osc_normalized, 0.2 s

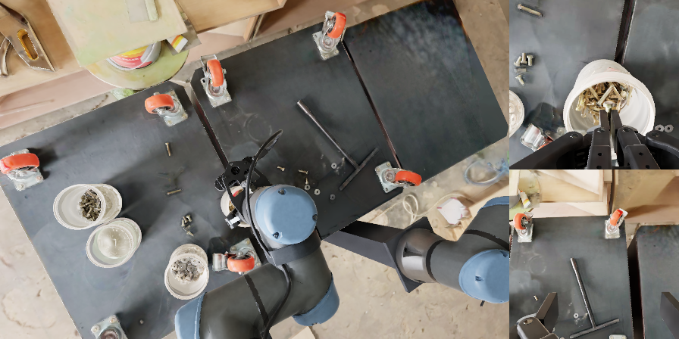R 370 -339 561, 50 2 -86, -1 -100 -3, 88. L 370 119 181, -1 0 -100, 18 -98 0, 5. Camera 456 212 829, -3 -23 -97, -43 -87 22

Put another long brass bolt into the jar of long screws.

[0.000, 0.000, 0.000, 0.000, 0.000, 0.000, -1.00, 0.008, 0.002, 0.003, -0.006, -0.010, 0.006, 1.00]
